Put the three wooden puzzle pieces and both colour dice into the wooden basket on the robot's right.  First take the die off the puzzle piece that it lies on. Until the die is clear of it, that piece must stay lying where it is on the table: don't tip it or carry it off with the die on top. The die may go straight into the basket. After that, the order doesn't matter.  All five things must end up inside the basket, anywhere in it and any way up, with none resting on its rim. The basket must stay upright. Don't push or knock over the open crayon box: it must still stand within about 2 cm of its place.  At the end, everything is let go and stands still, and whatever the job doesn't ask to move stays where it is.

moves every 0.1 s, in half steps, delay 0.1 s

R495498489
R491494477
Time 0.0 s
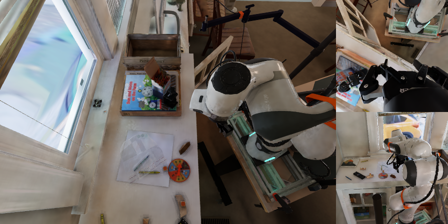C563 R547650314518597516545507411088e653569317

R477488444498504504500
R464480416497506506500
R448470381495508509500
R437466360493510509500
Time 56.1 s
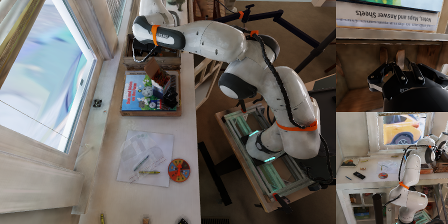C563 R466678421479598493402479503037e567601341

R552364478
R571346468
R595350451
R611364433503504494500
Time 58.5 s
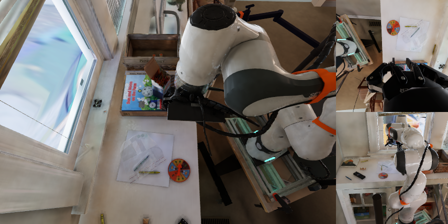C563 R511631305493600498400493503044e635565310

R427530341500512498500
R421530340500512496500
R415532339500510496500
R410534337500510496500
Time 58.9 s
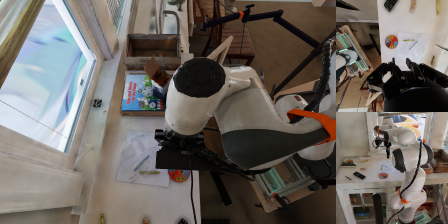C563 R505635280495600500400495505044e625564306

R408538336498510496500
R406544336498510496500
R404552338500510498500
R403562340500510498500
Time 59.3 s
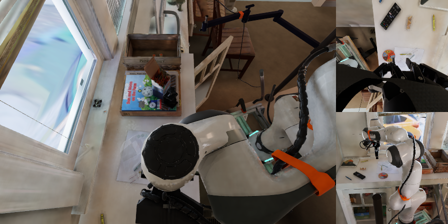C563 R497641255498600499400498506044e610567300

R404580350502510498500
R405594356504510500500
R409608376504510500500
R417618389502508500500
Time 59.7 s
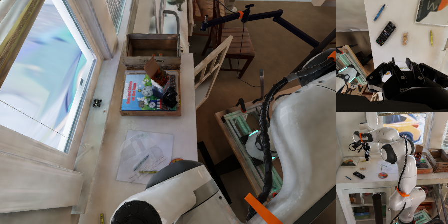C563 R490652236501600499400501507044e595572294

R428610416502508502500
R438598437502508504500
R451572461503508506500
R461550474503508506500
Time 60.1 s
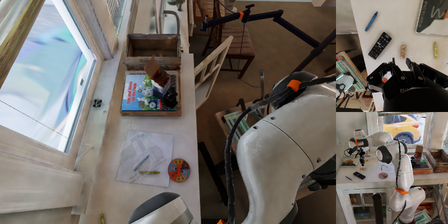C563 R483670223503600500400503508044e582581287

R468526486503506506500
R471512491503506506500
R473506495503506508500
R475504495503506506500
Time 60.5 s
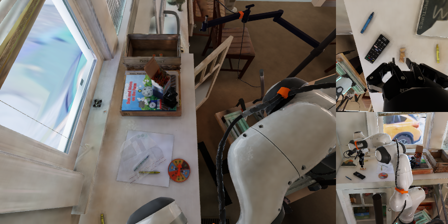C563 R482672222503600499400503508044e580583286

R477506497503506506500
R479508496503506506500
R481510496503506506500
R485508496
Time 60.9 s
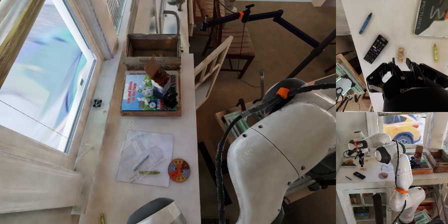C563 R480672222501600500400501510044e579583285

R492506499
R496502500
hold
R500496502
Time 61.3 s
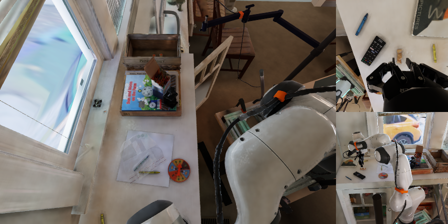C563 R479673221500600501401500511044e579584285

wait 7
R502508502
R502516502500496498500
R502536502
R502556502500494498500
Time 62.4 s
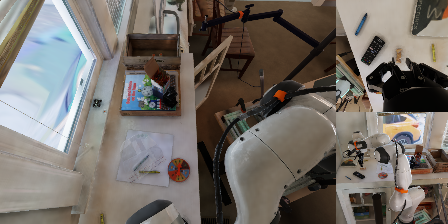C563 R479673221500600501401500511044e578584285

R500562500500494500500
R500562500500494500500
R498548502
R500534502
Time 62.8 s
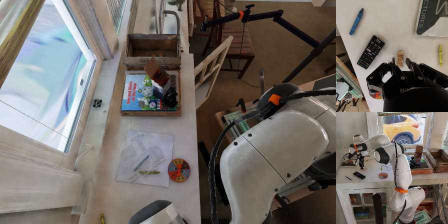C563 R479681221501600501401501511044e577586284

R498520502
R500512502
R500508502
R500508502
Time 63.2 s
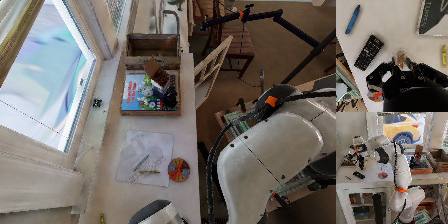C563 R479684221501600501401501511044e576586284

R500506502498496500460
R500506502498496500460
R500504502500496500460
R502502502500496500470
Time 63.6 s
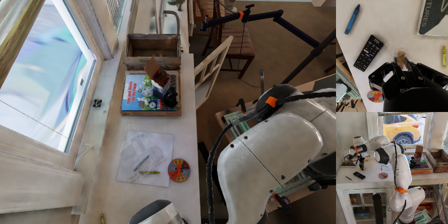C563 R479684221500600501400500510026e576586284

R502500502500498500480
R502500502500498500481
R502486504500498500481
R503474506500498500481
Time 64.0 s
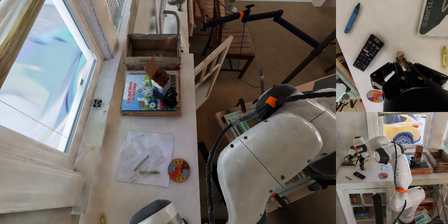C563 R479684221500600501400500509020e577586284

R509438523
R513404541
R527374573
R540358598
